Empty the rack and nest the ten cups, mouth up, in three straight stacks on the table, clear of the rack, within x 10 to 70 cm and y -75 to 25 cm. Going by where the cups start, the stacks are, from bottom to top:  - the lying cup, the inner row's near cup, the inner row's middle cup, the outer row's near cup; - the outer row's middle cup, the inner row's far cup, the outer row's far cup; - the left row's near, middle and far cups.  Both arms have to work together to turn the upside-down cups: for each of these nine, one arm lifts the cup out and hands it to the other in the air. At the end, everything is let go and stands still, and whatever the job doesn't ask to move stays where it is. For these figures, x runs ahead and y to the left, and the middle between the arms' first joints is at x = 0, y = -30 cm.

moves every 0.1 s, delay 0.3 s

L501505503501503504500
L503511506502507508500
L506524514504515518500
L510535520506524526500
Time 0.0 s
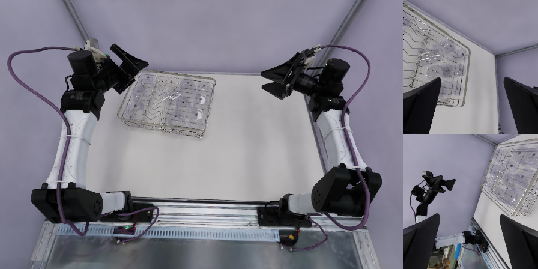C561 R550632381419507559528592528090 L446634385531528591565424501090

L514545527510533536500
L517550531513540543500
L520550533517547548500
L522546535520551551500
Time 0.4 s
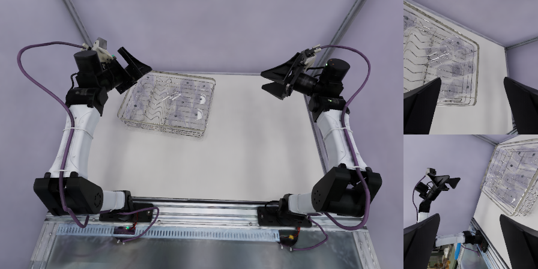C561 R550632381419507559528592528090 L447643389537534587575434494090

L521543533521552551500
L520544530519552551500
L517541526517547546500
L513538523515543542500
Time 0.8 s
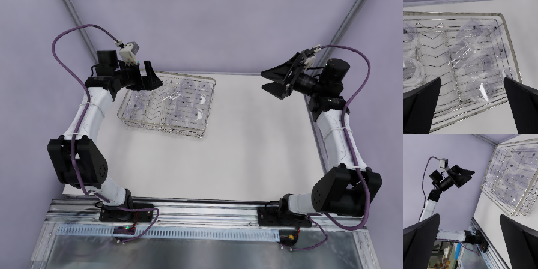C561 R550632381419507559528592528090 L450663400552547571586470458090

L507528515512533532500
L503517511510525525500
L500504506507516515500
L500496503506510509500
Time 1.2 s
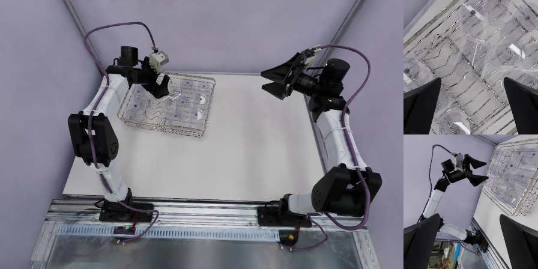C561 R550632381419507559528592528090 L456678410557562554563509423090

L501492502504506505500
L502492501503504503500
L503492501502503501500
L504492501502503500500
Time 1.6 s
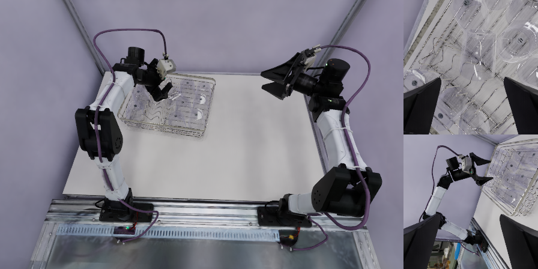C561 R550632381419507559528592528090 L456682412554568549549522416090

L504493501
L503496500
L503499500
L502500500
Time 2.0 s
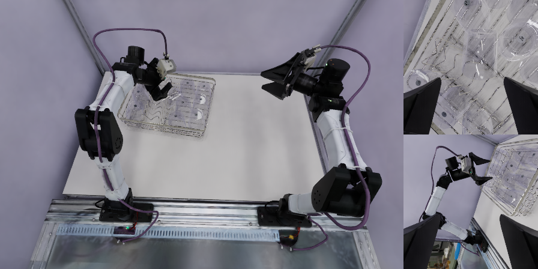C561 R550632381419507559528592528090 L455681412554568550547525415090

L502500500
L502501499
hold
hold
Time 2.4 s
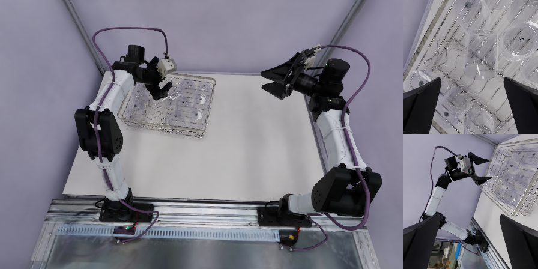C561 R550632381419507559528592528090 L456680412554568550546526415090

hold
hold
hold
hold
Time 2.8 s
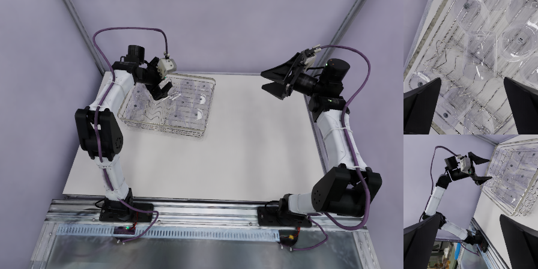C561 R550632381419507559528592528090 L456680412555568549546525415090

hold
L500505500
L500509500
L500520500
L500529500
L500534500
L500533502
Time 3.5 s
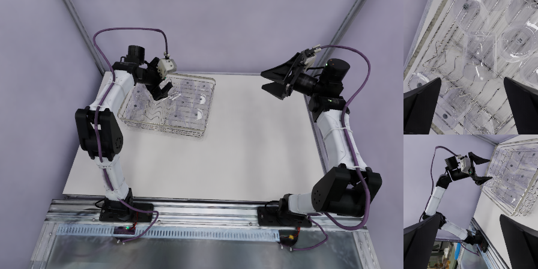C561 R550632381419507559528592528090 L456682412555568549545525414090

L501531505504499500500
L502529508504499500500
L504524511504499500500
L506520513504499500500
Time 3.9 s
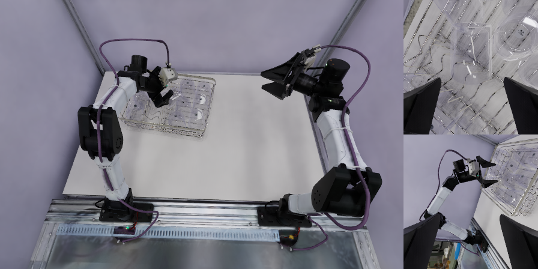C561 R550632381419507559528592528090 L456693410555569547545522414090

L506519513
L507520512
L506519512
L505519511
